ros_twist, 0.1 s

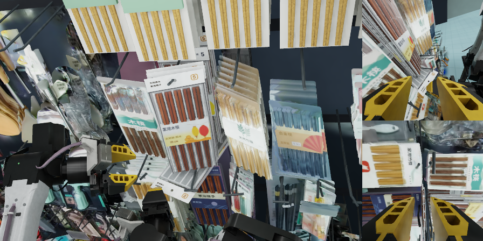R 233 85 1015, 98 20 -1, 1 1 100, 28. L 207 110 1158, 36 -89 -29, -91 -27 -30, 44. Camera -248 -204 1743, 69 26 -67, 19 -96 -18

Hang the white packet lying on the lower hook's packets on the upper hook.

right_twist: {linear: {x: 0.023, y: 0.007, z: 0.002}, angular: {x: 0.00, y: 0.00, z: 0.00}}
right_gripper: {position: 0.028}
left_twist: {linear: {x: 0.000, y: 0.000, z: 0.000}, angular: {x: 0.00, y: 0.00, z: 0.00}}
left_gripper: {position: 0.045}
